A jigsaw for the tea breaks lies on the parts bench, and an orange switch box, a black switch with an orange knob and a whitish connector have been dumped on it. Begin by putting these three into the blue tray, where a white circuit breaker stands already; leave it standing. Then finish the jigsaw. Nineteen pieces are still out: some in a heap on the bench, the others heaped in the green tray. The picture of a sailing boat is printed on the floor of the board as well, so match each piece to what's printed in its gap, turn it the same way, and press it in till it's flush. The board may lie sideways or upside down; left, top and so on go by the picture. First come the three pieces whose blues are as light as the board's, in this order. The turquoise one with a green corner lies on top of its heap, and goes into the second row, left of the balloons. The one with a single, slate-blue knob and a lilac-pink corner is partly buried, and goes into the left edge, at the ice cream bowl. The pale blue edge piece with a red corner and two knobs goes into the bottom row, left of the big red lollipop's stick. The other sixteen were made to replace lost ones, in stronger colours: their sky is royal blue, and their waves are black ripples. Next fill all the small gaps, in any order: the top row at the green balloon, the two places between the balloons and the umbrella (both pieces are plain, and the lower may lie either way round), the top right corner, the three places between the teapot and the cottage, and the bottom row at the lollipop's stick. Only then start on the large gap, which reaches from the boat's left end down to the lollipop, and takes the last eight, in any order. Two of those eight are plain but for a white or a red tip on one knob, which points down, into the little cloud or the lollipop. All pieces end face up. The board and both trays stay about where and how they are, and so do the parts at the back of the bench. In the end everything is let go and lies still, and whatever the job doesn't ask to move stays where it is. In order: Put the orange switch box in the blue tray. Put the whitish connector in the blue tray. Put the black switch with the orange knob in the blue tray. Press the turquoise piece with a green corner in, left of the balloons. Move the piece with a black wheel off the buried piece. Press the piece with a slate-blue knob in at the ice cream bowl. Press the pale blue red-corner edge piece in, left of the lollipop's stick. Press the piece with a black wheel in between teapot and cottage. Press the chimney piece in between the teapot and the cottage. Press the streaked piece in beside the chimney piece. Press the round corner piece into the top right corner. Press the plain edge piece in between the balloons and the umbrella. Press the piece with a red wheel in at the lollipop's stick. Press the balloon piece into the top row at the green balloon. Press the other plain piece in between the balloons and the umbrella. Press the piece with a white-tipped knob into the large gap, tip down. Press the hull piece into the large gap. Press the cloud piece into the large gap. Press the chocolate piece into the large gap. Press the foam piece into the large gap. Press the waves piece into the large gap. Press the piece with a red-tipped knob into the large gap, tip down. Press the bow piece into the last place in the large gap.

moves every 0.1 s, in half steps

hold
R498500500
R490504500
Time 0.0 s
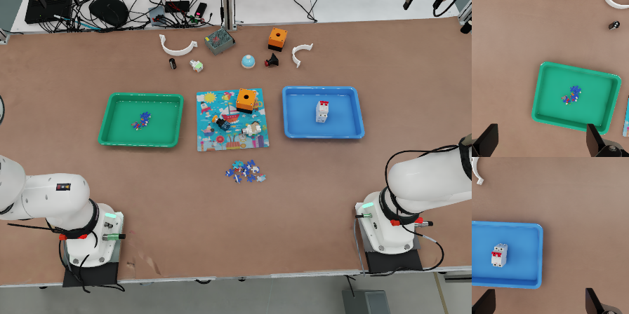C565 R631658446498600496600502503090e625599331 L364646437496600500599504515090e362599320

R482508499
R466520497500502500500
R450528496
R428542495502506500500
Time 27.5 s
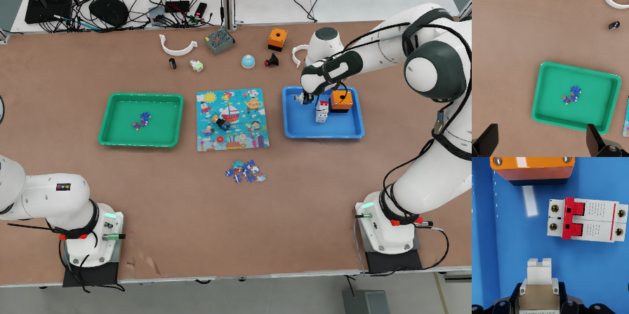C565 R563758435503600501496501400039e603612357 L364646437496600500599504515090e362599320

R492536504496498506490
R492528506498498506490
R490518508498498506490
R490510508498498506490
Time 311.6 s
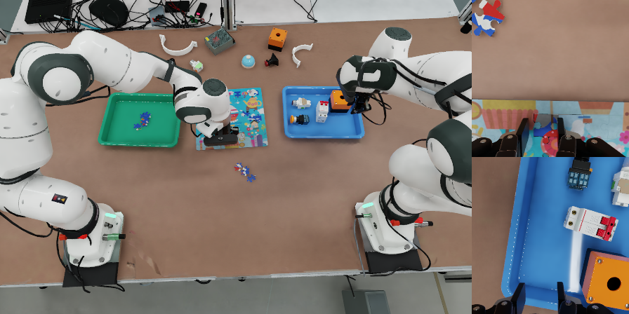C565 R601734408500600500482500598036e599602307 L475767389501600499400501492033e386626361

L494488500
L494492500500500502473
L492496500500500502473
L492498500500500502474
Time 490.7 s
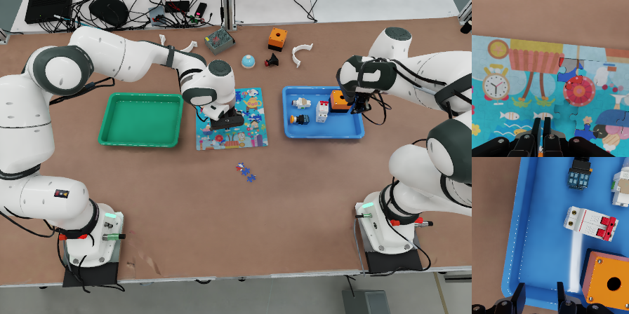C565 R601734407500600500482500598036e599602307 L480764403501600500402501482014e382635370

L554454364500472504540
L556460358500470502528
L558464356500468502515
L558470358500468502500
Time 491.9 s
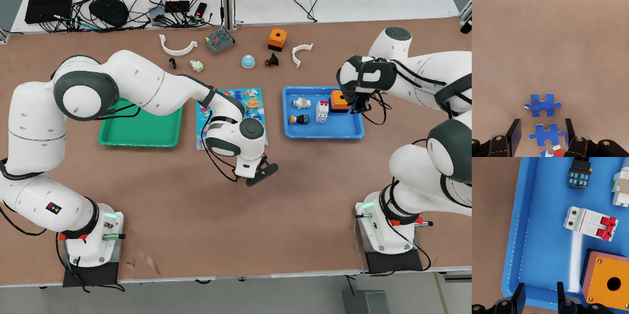C565 R601734407500600500482500598036e599602307 L502766353500600501415500448049e403632356

L519500473498490500500
L519500481498492500500
L517500485
L519498487
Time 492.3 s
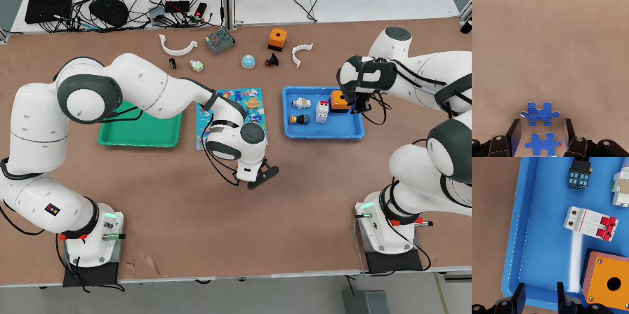C565 R601734407500600500482500598036e599602307 L502768352499600501416500445049e405632355

L519494487
L519492487
L521488487
L521488487
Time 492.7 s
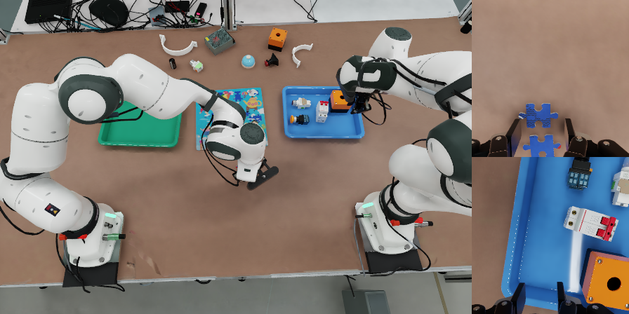C565 R601734407500600500482500598036e599602307 L502769352499600501416500445049e406632355

L521486487
L519488489
L512490491
L506494496
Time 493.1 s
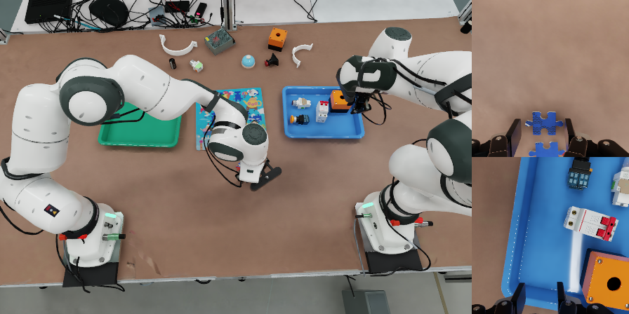C565 R601734407500600500482500598036e599602307 L504767350501600501417501444049e406632354

hold
L494500504
L492500504
L494500502
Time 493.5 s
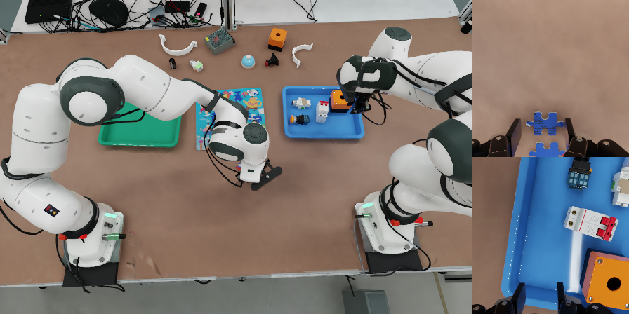C565 R601734407500600500482500598036e599602307 L505767350500600500418500443049e407632354

hold
hold
hold
hold
L500500500
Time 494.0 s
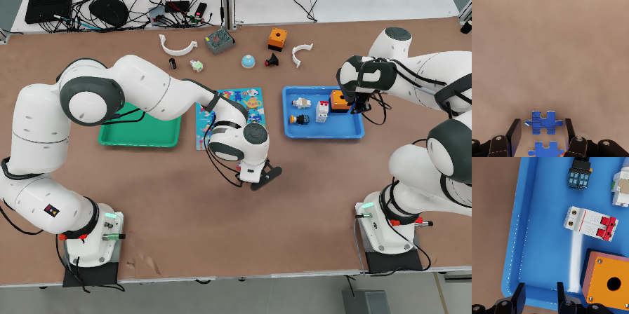C565 R601734407500600500482500598036e599602307 L504767350500600500417500444049e407632354

L502502498
L502502498
L504504496
L504508496
L504510496
L504510498
L504512498
L504514500
L504514498
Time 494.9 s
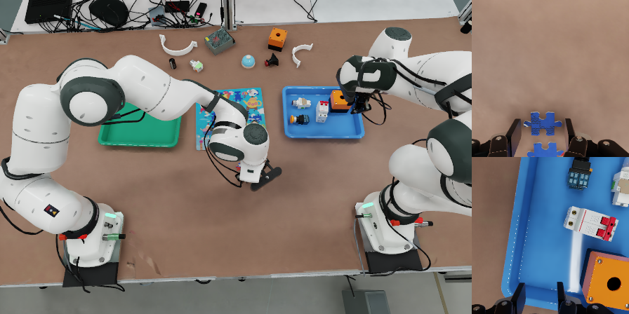C565 R601734407500600500482500598036e599602307 L504768350499600500417499444049e407633354

L504514498
L504514498
L504512498
L506512498
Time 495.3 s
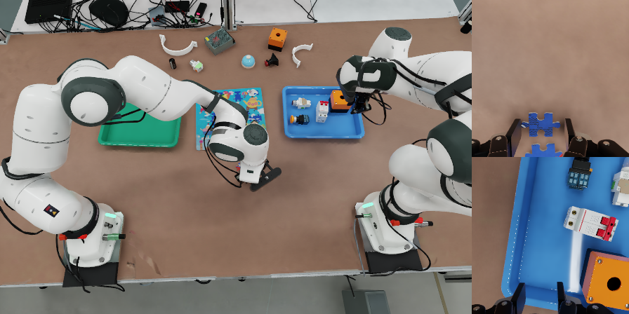C565 R601734407500600500482500598036e599602307 L504769350499600500417499444049e407633354

L506510500
L506510500
L506508500
L508508498
L508508498
L508506500
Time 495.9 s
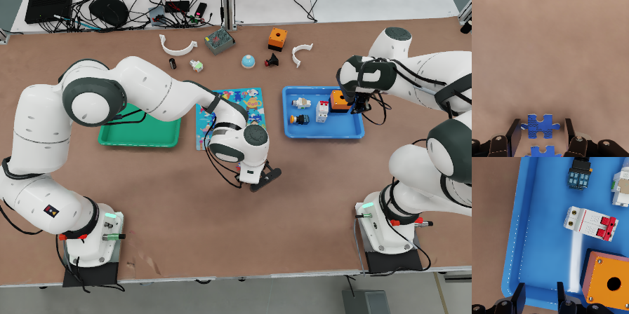C565 R601734407500600500482500598036e599602307 L504769350499600500417499444049e407633354

L506504500
L504502502
hold
hold
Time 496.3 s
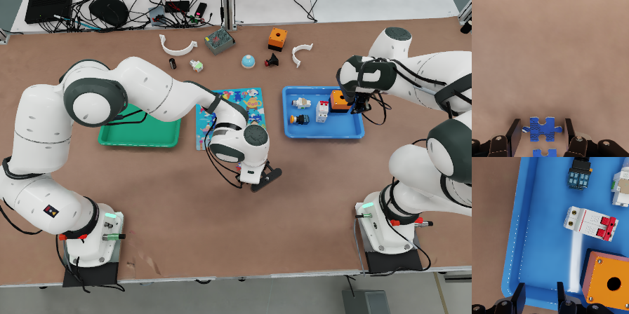C565 R601734407500600500482500598036e599602307 L505770350500600499417499444049e408634354

hold
hold
hold
hold
L498502500
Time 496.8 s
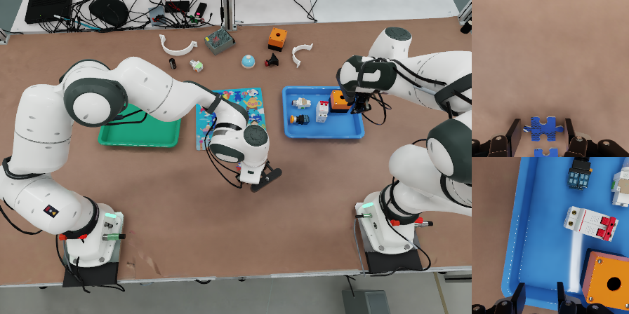C565 R601734407500600500482500598036e599602307 L505770350500600500417500445049e408634354

L498504500
hold
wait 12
L498502498
L498500498
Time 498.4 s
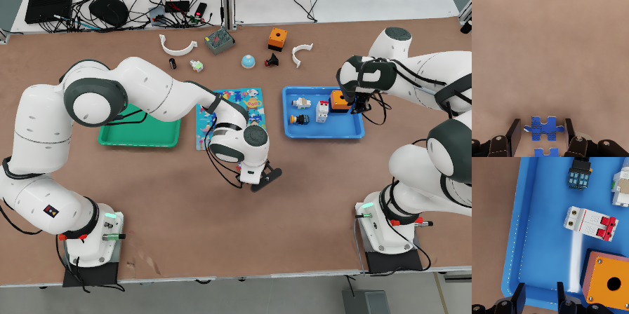C565 R601734407500600500482500598036e599602307 L505770350500600500417500444049e408634354

L498500498498500500483
L498498498498500500483
L498496498498500500483
L500500500500500500491
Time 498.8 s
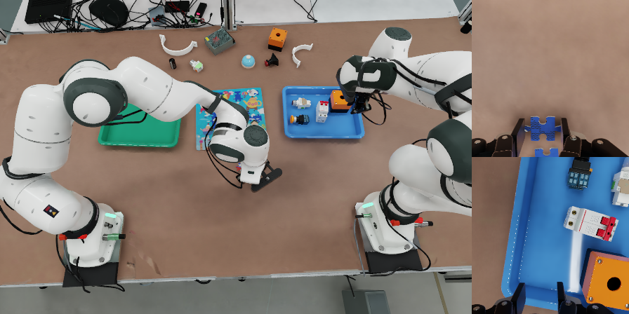C565 R601734407500600500482500598036e599602307 L505769350500600500417500444041e408634354

L500500500500500500491
L500500500500500500491
hold
L500494500
L500486500
L500476502
L498464504
L493452512500504500490
L489442522
L476436541500510502490
L461434558502516502490
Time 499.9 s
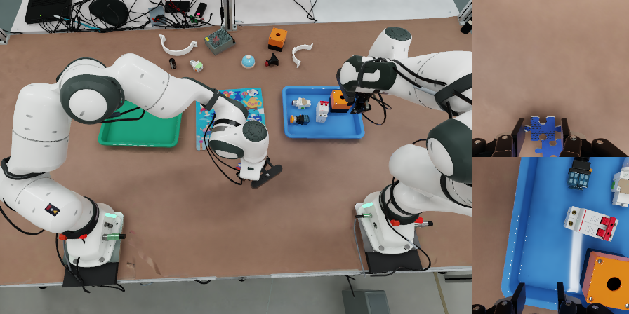C565 R601734407500600500482500598036e599602307 L505766353502600500416501445041e405633356

L445438576502522504490
L432442587500526504490
L420450597500530506490
L413456604500532506490
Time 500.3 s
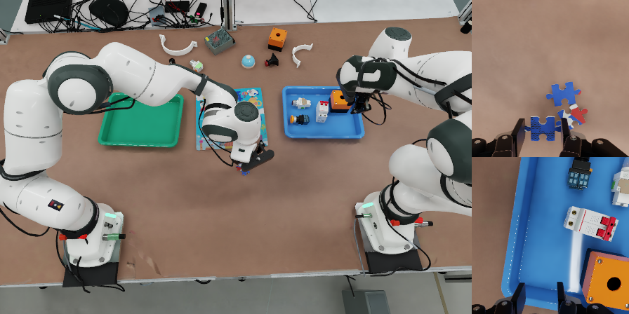C565 R601734407500600500482500598036e599602307 L499763369502600501410502456041e398631360

L409464608498534506490
L407470610498534506490
L409476608498536506490
L415482604498536504490
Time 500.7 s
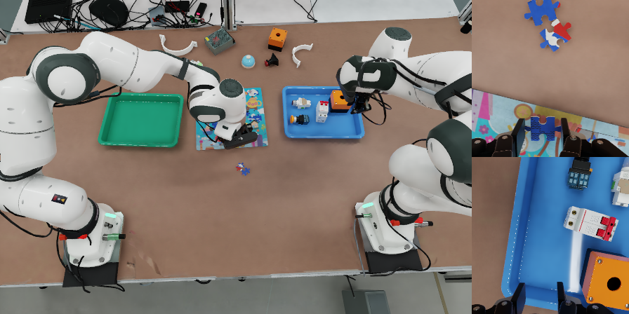C565 R601734407500600500482500598036e599602307 L487762389501600501404502471041e388631365

L424488595498534504490
L434496587496532504490
L447502574496528504490
L459508566496524504490
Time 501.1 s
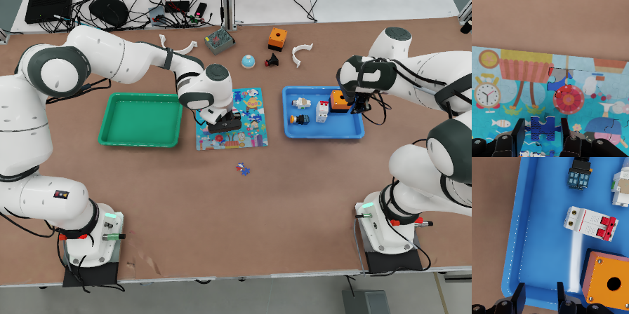C565 R601734407500600500482500598036e599602307 L476764403501600501401501485041e382632368

L476508551496520502490
L484506539498516502490
L493500526498512502490
L497496516500510502490
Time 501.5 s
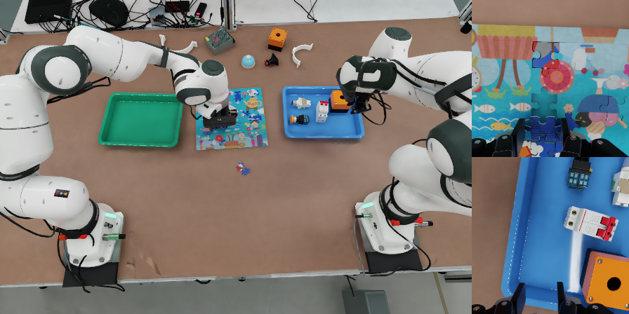C565 R601734407500600500482500598036e599602307 L473767409501600500401501490041e380635371

L500488510500508502490
L500484508500508502490
L500482508500506502490
L500482508500506502490
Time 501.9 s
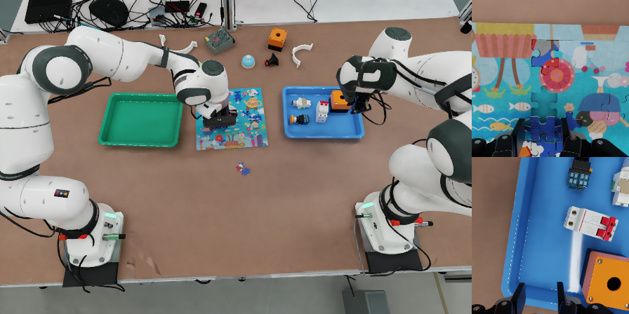C565 R601734407500600500482500598036e599602307 L473768409501600500400501491041e380635371

L498482506500506502490
L498484504
L498486500
L498490498
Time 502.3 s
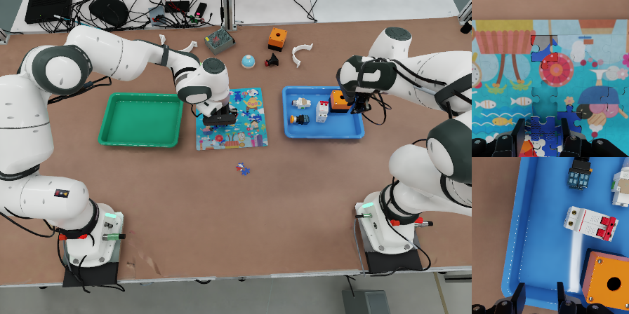C565 R601734407500600500482500598036e599602307 L473766410500600500400500493041e380635371

L498492496
L496496496
L496496496
L496498496
L496498496
L498498496
L498498496
L498498496
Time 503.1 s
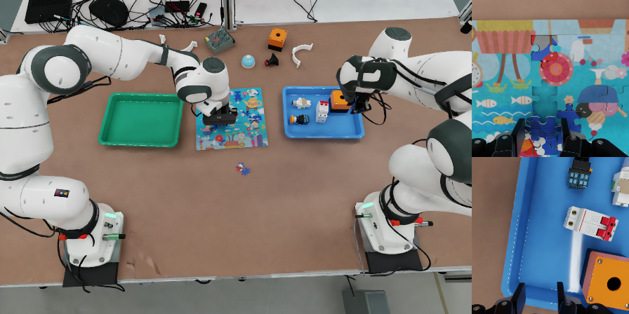C565 R601734407500600500482500598036e599602307 L473766410500600500400500493041e380635371

L498498496
L496498496
L496498498
L496498498
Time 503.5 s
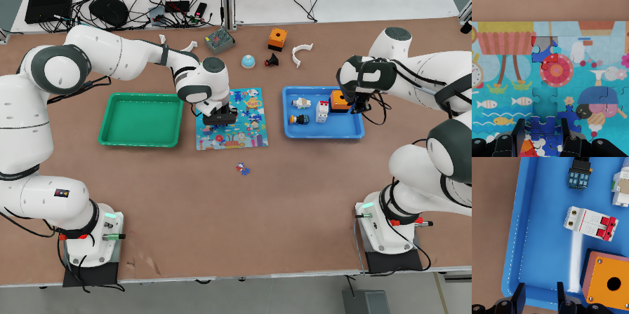C565 R601734407500600500482500598036e599602307 L473766410500600499400500493041e380635371

L498498498e500496498
L500500500e500500500
Le500502502
Le500502502
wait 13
L500506502
L500508500
L500512500
L498514500
L498516500
L498518500
L498518500
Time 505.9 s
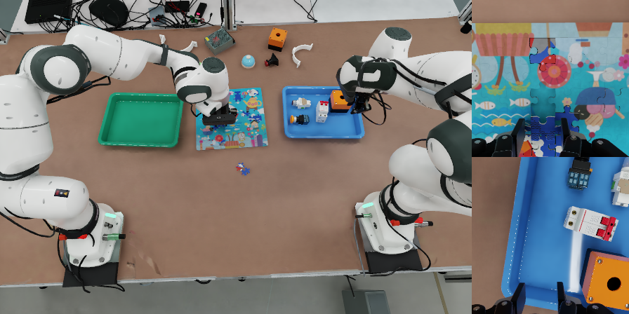C565 R601734407500600500482500598036e599602307 L473766410500600499400500493041e380635371

L500518500
L502518500
L502518500
L502516500
L502516502
L502514502
L502514502
L504514502
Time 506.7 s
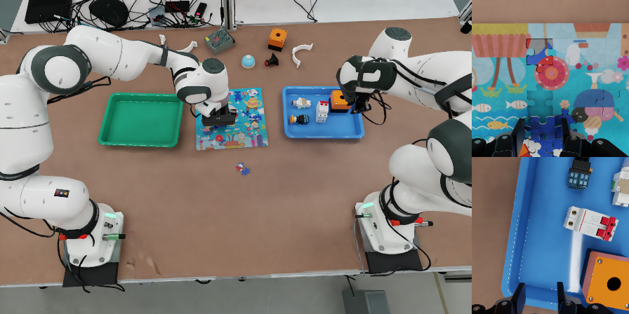C565 R601734407500600500482500598036e599602307 L472767409499600499400499493041e380635371

L506510502
L508506502
L506502502
L504498504
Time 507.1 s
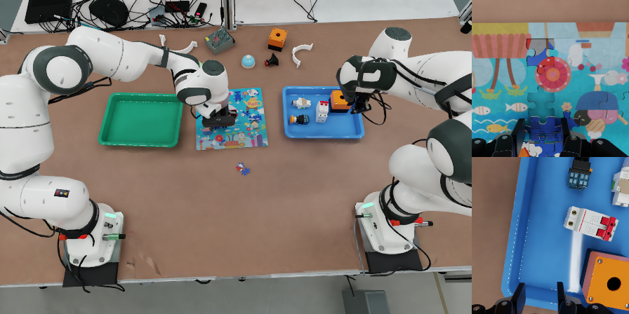C565 R601734407500600500482500598036e599602307 L473768409500600499400500493041e380636372

L502498504
L502498504
L502498504
L502498504
L500498504
L500498504
L500498504
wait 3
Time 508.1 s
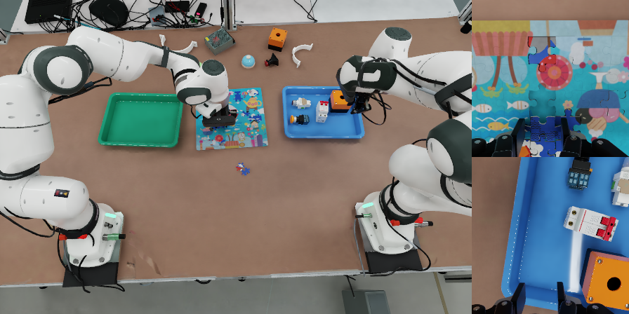C565 R601734407500600500482500598036e599602307 L473768410500600500400500493041e380636372

hold
hold
L500500500500500500514
L500500500500500500507
L500500500500500500507
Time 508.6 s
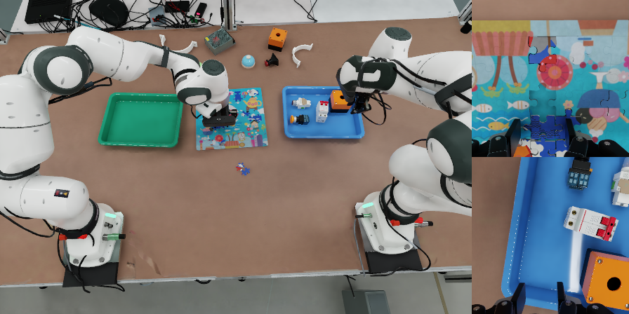C565 R601734407500600500482500598036e599602307 L473768410500600500400500493049e380636372

L500498500
L500498500
hold
L500500498
L498500498
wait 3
L498496498
L498492498
L498488498
L498484498
L498482498
L498482500
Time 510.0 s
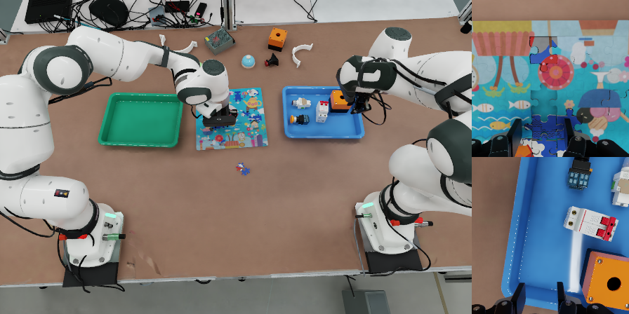C565 R601734407500600500482500598036e599602307 L473768410500600500400500493047e380636372

L496486500500500502460
L496488498500500502460
L496492498500500502460
L496494498498500502477
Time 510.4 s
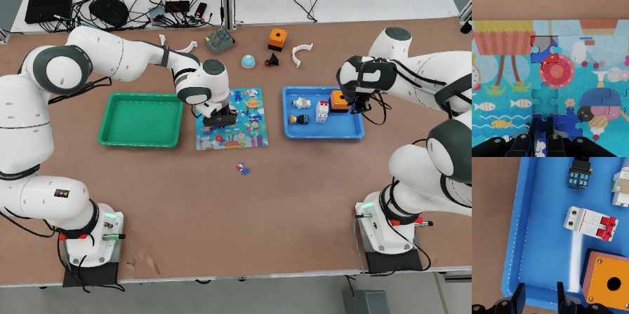C565 R601734407500600500482500598036e599602307 L473767410500600500400500493009e380636371

L494498498498500502494
L494500498
L494504498
L494506498
L494508498
L494508498
L496508498
L496508496
L498508496
L498508496
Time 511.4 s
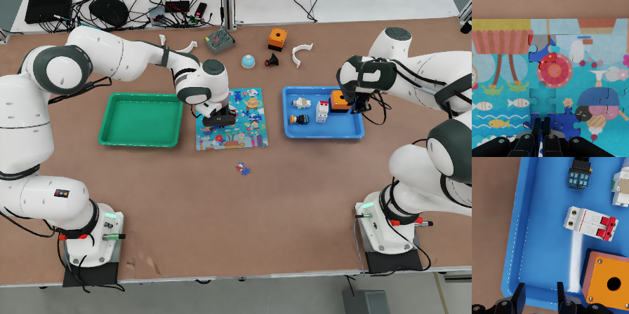C565 R601734407500600500482500598036e599602307 L473768410500600500400500493006e380636371

L500506496
L502506496
L502504498
L502504498
L502504498
L502504498
L502504498
L502504498
L502504498
L502504498
L502504498
L502504498
L500496500
L500490500
L500484498
L502476498
L505468488500496498494
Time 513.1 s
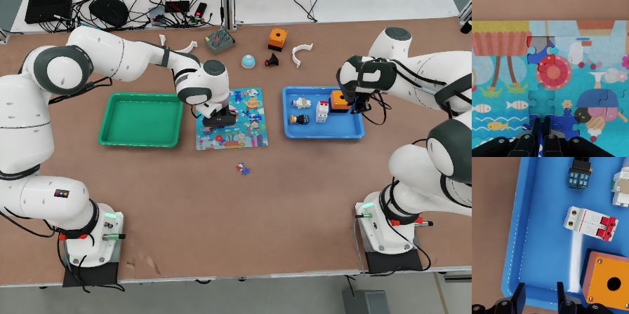C565 R601734407500600500482500598036e599602307 L473768409499600500400499494006e380636371

L509460482500494498514
L513454467500488498500
L516450453500482500500
L521450433500476502491
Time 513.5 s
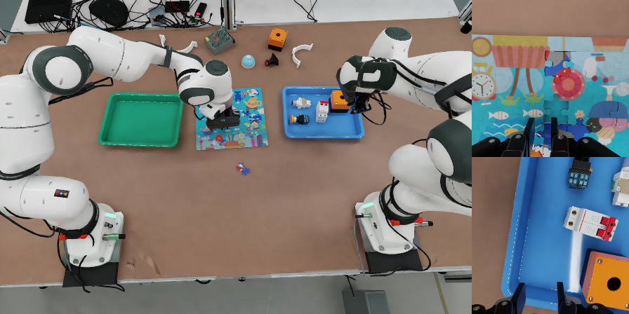C565 R601734407500600500482500598036e599602307 L477765405501600499401501489020e381636371

L522450417502472502486
L524454401504468504530
L527454393506466504540
L529458387506462504540
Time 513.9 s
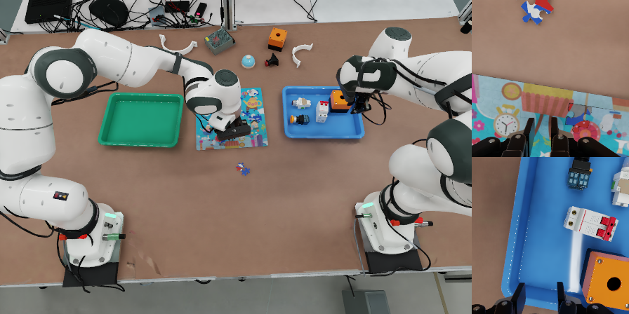C565 R601734407500600500482500598036e599602307 L485763391500600497403500475027e386633368

L531462385506460502529
L531470387506460502515
L531478393506460500500
L526486405506464500500
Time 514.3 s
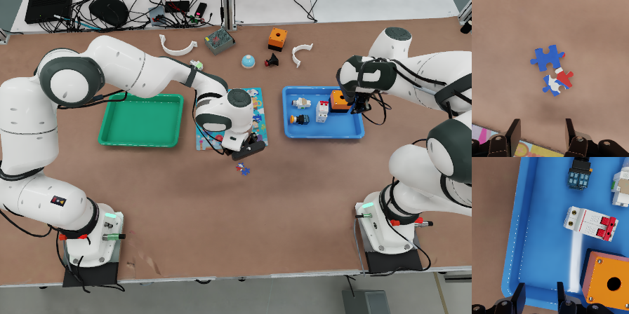C565 R601734407500600500482500598036e599602307 L493763372499600497409498458050e394631362

L524490415506466498500
L519494433506470498500
L514496445506472498500
L508496462506478498500
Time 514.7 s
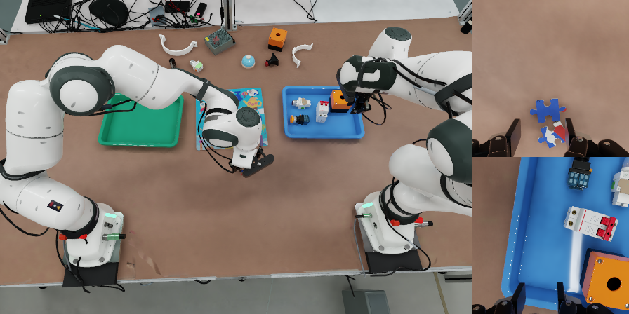C565 R601734407500600500482500598036e599602307 L498766359498600498416498446050e400632358

L505498474504482498500
L500498490504486496500
L498498498504490496500
L498498504502492496500
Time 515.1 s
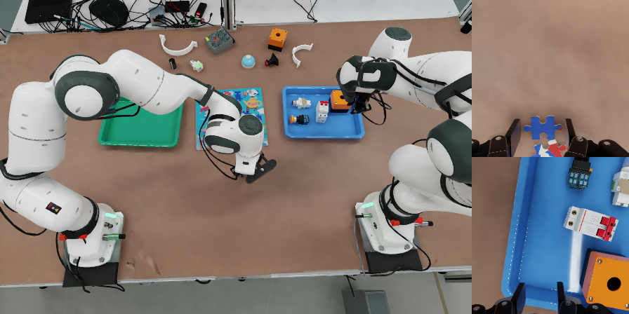C565 R601734407500600500482500598036e599602307 L499768356498600499418497442050e403632357

L498496506502494496500
L498494504502494496500
L500490504502494496500
L502488504502496494500
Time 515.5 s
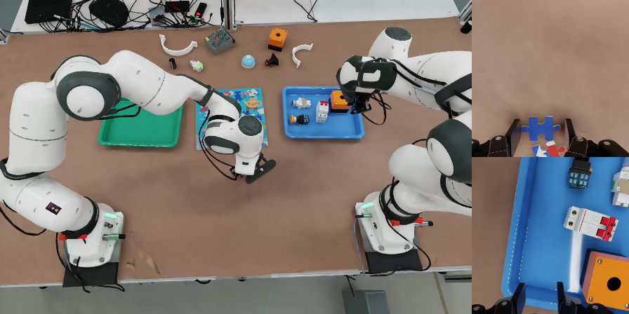C565 R601734407500600500482500598036e599602307 L499769356497600498419497442050e403633357

L502486504502496494500
L502486504504496494500
L498486504
L494488504
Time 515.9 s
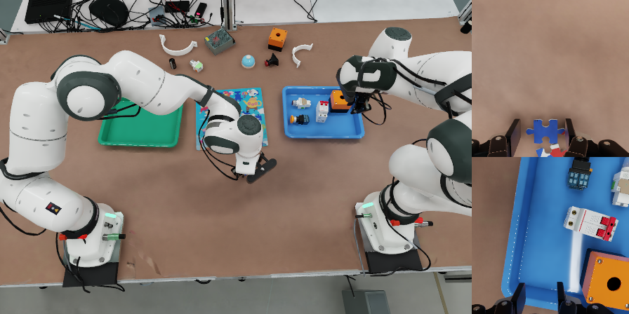C565 R601734407500600500482500598036e599602307 L500769356500600498420499440050e403633357

L490488504
L490488506
L492488506
L494492504
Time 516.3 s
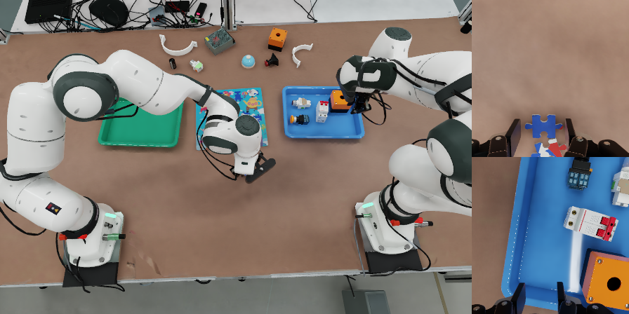C565 R601734407500600500482500598036e599602307 L499767357500600500420500440050e403631356

L498496502
hold
L502504498
L502506498
L504506498
L504504498
L504504498
L504504498
L504504498
L504504498
L504506498
L504506498
L504508498
